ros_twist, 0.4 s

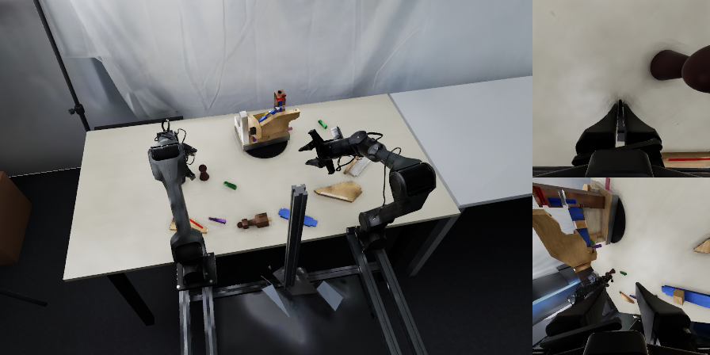R 265 -131 194, 47 61 -63, -53 -37 -76, 46. L 388 324 14, -2 -2 -100, -71 -70 2, 7. Camera -560 166 1146, 62 -12 -78, -18 -98 0

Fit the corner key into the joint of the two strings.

right_twist: {linear: {x: 0.000, y: 0.000, z: 0.000}, angular: {x: 0.00, y: 0.00, z: 0.00}}
right_gripper: {position: 0.047}
left_twist: {linear: {x: -0.007, y: -0.018, z: 0.079}, angular: {x: 0.15, y: -0.02, z: -0.23}}
left_gripper: {position: 0.000}
